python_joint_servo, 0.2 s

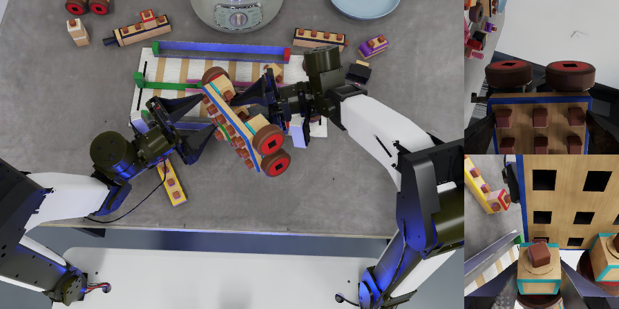R joints 18 104 66 -7 -70 -120, 338 -23 151, -9 96 -25, 24 27 93, 31. L joints -31 96 24 79 24 -112, 311 38 177, 57 -82 8, 24 27 93, 77. Camera -2 -28 795, 35 2 -94, 3 -100 -1
right.servo_j([0.309, 1.823, 1.147, -0.130, -1.219, -2.090])
right.gripper.move(0.031)
left.servo_j([-0.537, 1.677, 0.418, 1.375, 0.426, -1.948])
left.gripper.move(0.077)

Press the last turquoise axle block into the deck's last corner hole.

right.servo_j([0.315, 1.834, 1.159, -0.135, -1.225, -2.087])
right.gripper.move(0.000)
left.gripper.move(0.036)
